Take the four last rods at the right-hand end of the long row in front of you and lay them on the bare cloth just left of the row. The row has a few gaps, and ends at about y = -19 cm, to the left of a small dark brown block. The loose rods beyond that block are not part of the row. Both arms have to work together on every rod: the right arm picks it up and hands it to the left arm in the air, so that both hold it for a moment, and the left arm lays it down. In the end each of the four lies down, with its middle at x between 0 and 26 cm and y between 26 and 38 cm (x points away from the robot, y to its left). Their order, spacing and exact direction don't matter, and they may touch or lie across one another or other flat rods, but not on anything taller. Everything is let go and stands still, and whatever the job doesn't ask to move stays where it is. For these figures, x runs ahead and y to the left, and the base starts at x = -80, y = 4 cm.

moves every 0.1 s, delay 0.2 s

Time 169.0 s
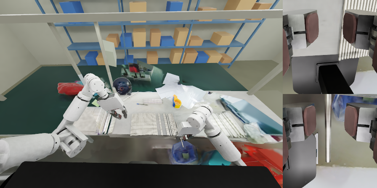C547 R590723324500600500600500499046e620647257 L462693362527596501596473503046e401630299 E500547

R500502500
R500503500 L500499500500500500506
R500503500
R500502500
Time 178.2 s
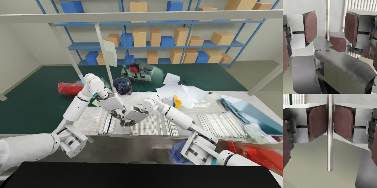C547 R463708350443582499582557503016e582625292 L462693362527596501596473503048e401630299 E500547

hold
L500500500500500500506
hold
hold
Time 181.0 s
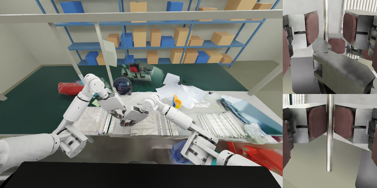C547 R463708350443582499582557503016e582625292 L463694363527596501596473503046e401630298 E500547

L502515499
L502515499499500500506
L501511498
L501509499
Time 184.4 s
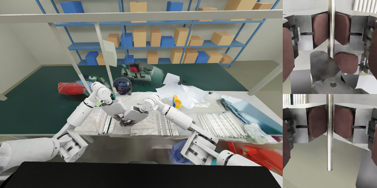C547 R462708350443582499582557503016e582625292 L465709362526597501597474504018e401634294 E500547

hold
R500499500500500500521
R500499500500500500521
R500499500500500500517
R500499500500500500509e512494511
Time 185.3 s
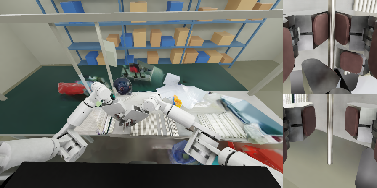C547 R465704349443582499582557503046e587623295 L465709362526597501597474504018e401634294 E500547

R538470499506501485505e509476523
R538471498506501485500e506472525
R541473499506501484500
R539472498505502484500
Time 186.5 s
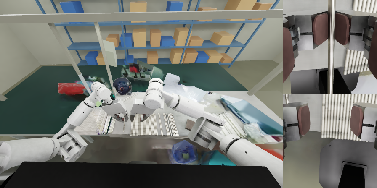C547 R494683350475596511597525502063e590610307 L465709362526597501597474504018e401634294 E500547

hold
hold
hold
hold
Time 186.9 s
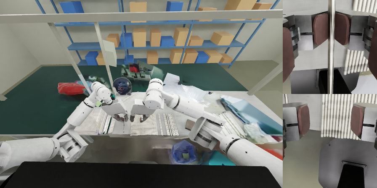C547 R494683349475596511597525503063e590610307 L465709362526597501597474504018e401634294 E500547

hold
hold
L495502501500500501500
L489505502500501503500
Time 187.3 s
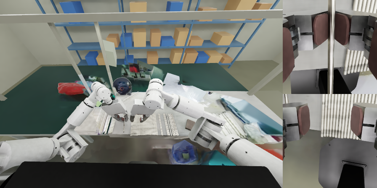C547 R494683349475596511597525503062e590610307 L465709362526597501597474504018e401634294 E500547

L488506502500501505500
L488506503500500505500
L488506503500500504500
L488507503500500504500
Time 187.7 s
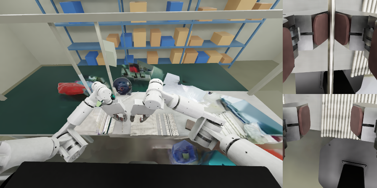C547 R494683349475596511597525503062e590610307 L461710363522598501598478503018e401633295 E500547

L488507503500500505500
L488506502499501505500
L488506502499501505500
L488506503500500505500
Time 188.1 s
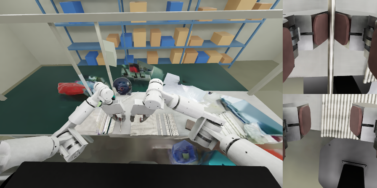C547 R494683349475596511597525503062e590610307 L456713364515599500599485503018e401632296 E500547

L488506503500500504500
L488506503500500504500
L489509503500500506500
L491511502500500506500
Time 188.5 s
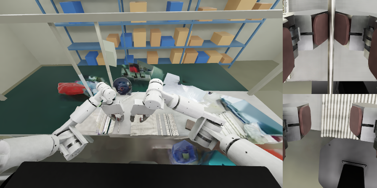C547 R494683349475596511597525503061e590610307 L451716365509600500600491503018e401631298 E500547

L495507501500501504500
L497505500
L500504500
L500502500500500500506
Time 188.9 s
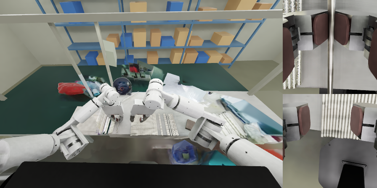C547 R494683349475596511597525503063e590610307 L447720366501600500600499503018e402630299 E500547

L500500500500500500506
L500500500500500500508
L500500500500500500510
L500499500
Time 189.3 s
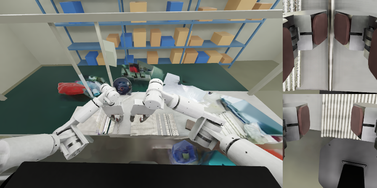C547 R494683349475596511597525503064e590610307 L447720366501600500600499503025e402630299 E500547

L500499500500500500506
L500489500500500500506
L500479500
L510471499500500495520
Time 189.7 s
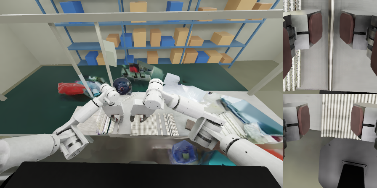C547 R494683349475596511597525503064e590610307 L447720366501600500600499502033e402630299 E500547

L520466496500500490518
L523465495501499488500
L523466495501499488500
L523466494501500488500
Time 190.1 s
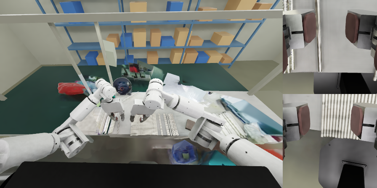C547 R494683349475596511597525503062e590610307 L453707365510599500599490502048e402629300 E500547

L523465495501500488506
L513480497500500493500
L503495499
L500500500500500500505
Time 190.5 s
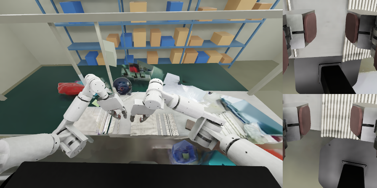C547 R494683349475596511597525503062e590610307 L461694363526597501596474502045e401630299 E500547

hold
hold
hold
L500500500500500500505
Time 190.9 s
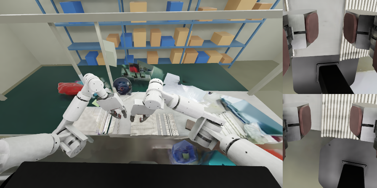C547 R494683349475596511597525503062e590610307 L461693363527596501596473502044e401630299 E500547

hold
hold
L500500500500500500506
hold
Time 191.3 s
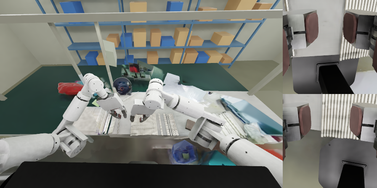C547 R494683349475596511597525503062e590610307 L461693363527596501596473502046e401630299 E500547

hold
L500500500500500500507
L500499500
hold
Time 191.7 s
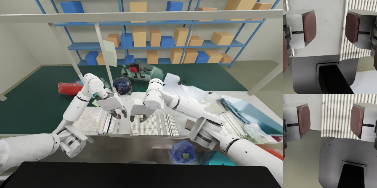C547 R494683349475596511597525503063e590610307 L461693363527596501596473502048e401630299 E500547

L500500500500500500507
hold
hold
L500500500500500500506
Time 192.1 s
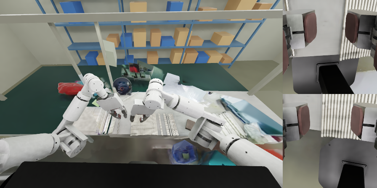C547 R494683349475596511597525503063e590610307 L461693363527596501596473502045e401630299 E500547

hold
hold
L500499500500500500505
hold
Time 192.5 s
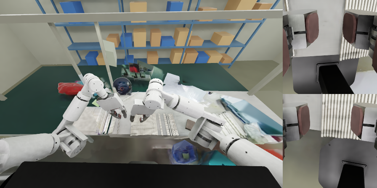C547 R494683349475596511597525503063e590610307 L461693363527596501596473502044e401630299 E500547

hold
hold
L500500500500500500507
hold
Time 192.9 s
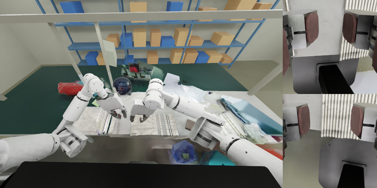C547 R494683349475596511597525503062e590610307 L461693362527596501596473502046e401630299 E500547

hold
L500500500500500500506
hold
hold
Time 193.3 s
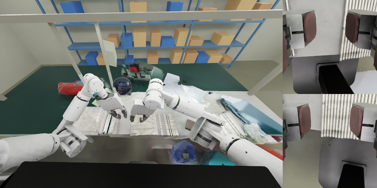C547 R494683349475596511597525503062e590610307 L461693362527596501596473502049e401630299 E500547

L500499500500500500506
hold
hold
L500500500500500500506
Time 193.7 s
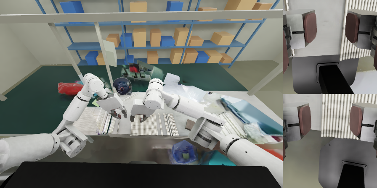C547 R494683349475596511597525503062e590610307 L461693362527596501596473502045e401630299 E500547

hold
hold
hold
hold
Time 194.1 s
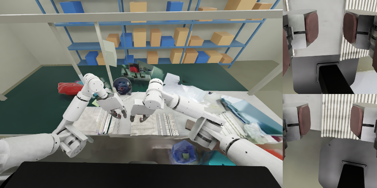C547 R494683349475596511597525503062e590610307 L461693362527596501596473502043e401630299 E500547

hold
hold
L500500500500500500506
hold
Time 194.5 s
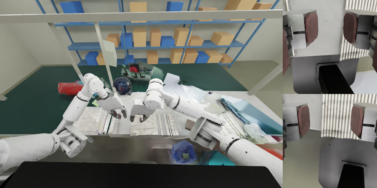C547 R494683349475596511597525503063e590610307 L461693362527596501596473502047e401630299 E500547

hold
L500500500500500500506
hold
hold
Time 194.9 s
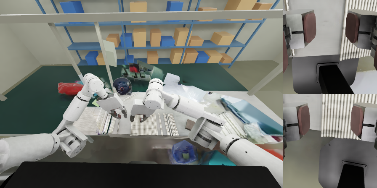C547 R494683349475596511597525503063e590610307 L461693362527596501596473502048e401630299 E500547

L500500500500500500508
hold
hold
L500499500500500500508
